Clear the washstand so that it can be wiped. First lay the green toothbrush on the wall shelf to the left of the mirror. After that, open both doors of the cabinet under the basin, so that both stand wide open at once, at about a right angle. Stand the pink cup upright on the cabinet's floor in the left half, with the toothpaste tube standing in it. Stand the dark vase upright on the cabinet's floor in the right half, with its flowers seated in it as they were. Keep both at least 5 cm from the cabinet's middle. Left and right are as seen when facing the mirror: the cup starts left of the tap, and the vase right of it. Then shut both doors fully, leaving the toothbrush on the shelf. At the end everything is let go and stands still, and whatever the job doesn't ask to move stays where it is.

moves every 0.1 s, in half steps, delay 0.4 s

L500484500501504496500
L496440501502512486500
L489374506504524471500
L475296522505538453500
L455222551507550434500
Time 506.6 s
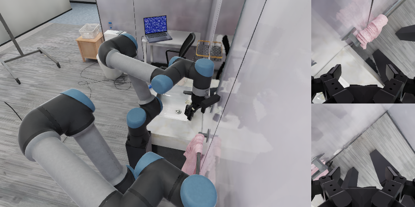C544 R520671283499600500420499439085 L550666401504600497416502446085

L459264550506542445500
L441226593504548433500
L451298580501536449500
L439260636499542436500
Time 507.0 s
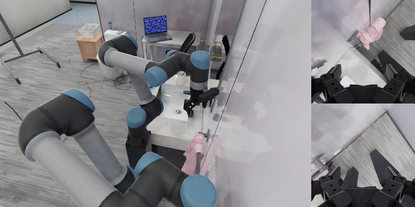C544 R520671283499600500420499439085 L549650402517599498412514455085

L452320614497532450500
L446288682493538436500
L459344651493528452500
L464328726489532439500
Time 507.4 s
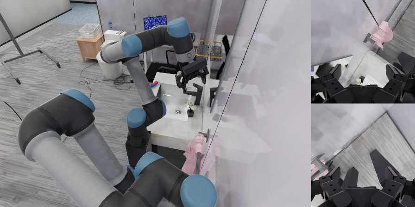C544 R520671283499600500420499439085 L543620411541591494412537472085

L478376683491524455500
L494376751486528443500
L501414700488520457500
L527426759483522450500
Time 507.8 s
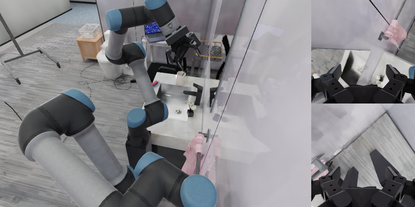C544 R520671283499600500420499439085 L536594432561577483421559483085

L527454700487516464500
L555472743482516458500
L580498755478516459500
L570506706481512468500
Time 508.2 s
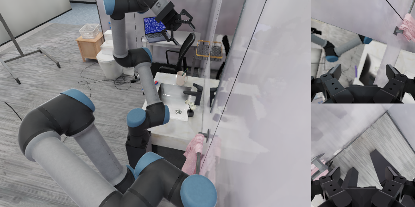C544 R520671283499600500420499439085 L536581459574562472433573487085

L579522693482510470500
L568526646487508478500
L551522602492504485500
L534518564495504491500
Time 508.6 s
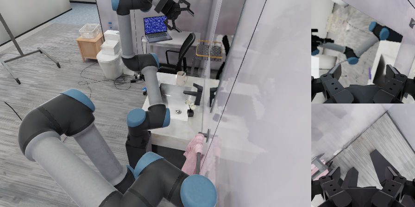C544 R520671283499600500420499439085 L542578484580548464444581485085

L519512534
L511508517
L505504507
L503504504
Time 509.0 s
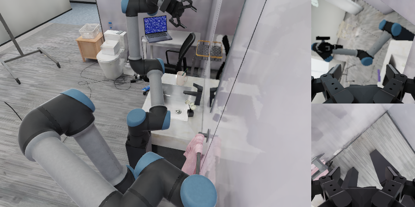C544 R520671283499600500420499439085 L549581501582539459451585482085

L502502502
hold
hold
hold
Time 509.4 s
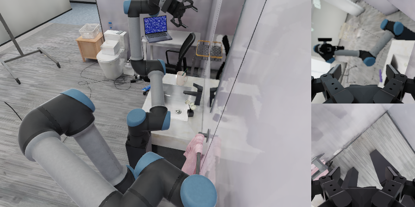C544 R520671283499600500420499439085 L550581502582538458451585482085

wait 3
L506494513498498498500
L522470551486492490500
L544438611473484480500
L571412686455474470500
L597402767440464464500
L584422730447468471500
L600444785439460472500
L573468714455468482500
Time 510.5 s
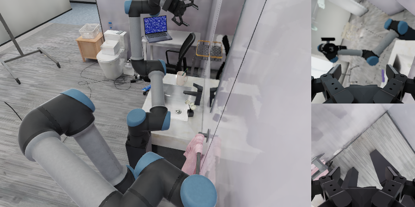C544 R520671283499600500420499439085 L554577510586531459457586474085

L592500772443458486500
L571508708458468490500
L589548764447458494500
L570544702459468498500
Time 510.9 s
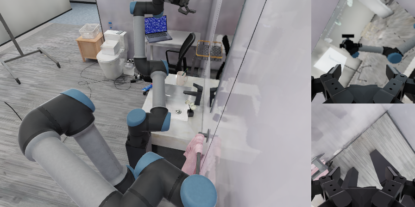C544 R520671283499600500420499439085 L565567542594510468474581448085

L586592746448460504500
L565580687460468504500
L578622715453464511500
L580654715452462515500
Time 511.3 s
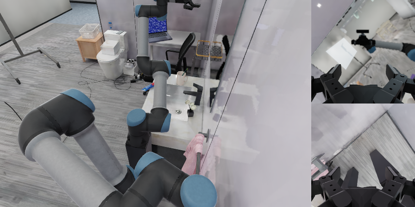C544 R520671283499600500420499439085 L574570570598501482487570430085

L563628669462470514500
L558636651464472515500
L544612611472478514500
L531578574481486511500
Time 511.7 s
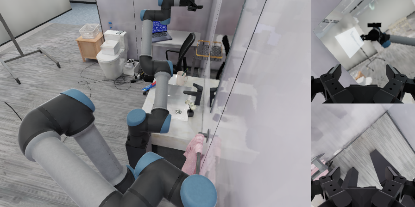C544 R520671283499600500420499439085 L584582597600501496496555416085

L518548544489490508500
L509522521494496503500
L503506508
hold
